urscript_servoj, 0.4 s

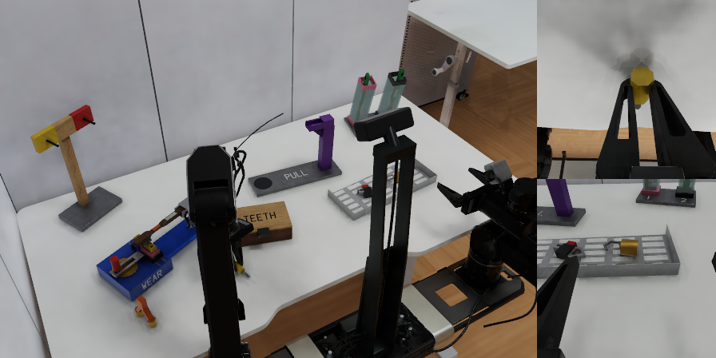R joints 1 2 0 -1 2 0, 126 -322 113, 100 3 -3, 3 -100 0, 97. L joints -22 112 -77 66 -11 -36, 219 204 24, -31 -9 -95, 25 -97 1, 14. Camera -504 504 922, 68 -36 -65, -48 -88 -1
servoj([0.0109, 0.0282, -0.0077, -0.0136, 0.0325, -0.0037]) # right
rq_move(0) # right
servoj([-0.3850, 1.9614, -1.3365, 1.1505, -0.1897, -0.6265]) # left
rq_move(217) # left

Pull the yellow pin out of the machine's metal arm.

servoj([-0.3850, 1.9660, -1.3159, 1.1296, -0.1903, -0.6265]) # left
rq_move(166) # left
